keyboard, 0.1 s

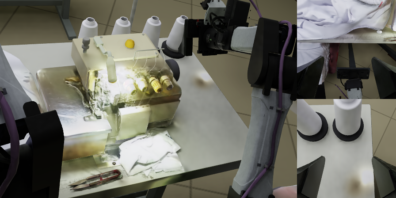R 279 627 966, -33 51 79, 93 1 38, 87. L -214 397 449, -18 88 44, 92 -1 38, 87. Camera 714, 15 66 74, 98 -22 0

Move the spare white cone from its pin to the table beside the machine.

R> f2 w4
